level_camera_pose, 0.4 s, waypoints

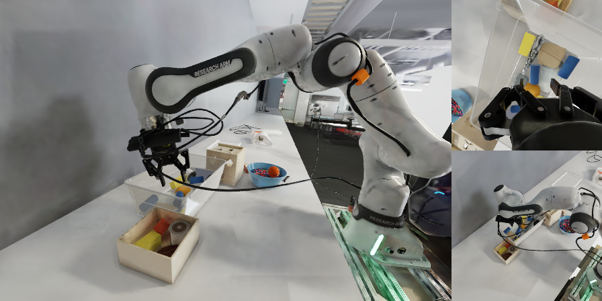R -150 277 535, 25 97 3, -96 25 -12, 63. Camera 366, 2 28 96, 100 -8 0
R462569384525597503404525488063

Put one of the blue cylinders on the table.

R462570384525597503404525488062
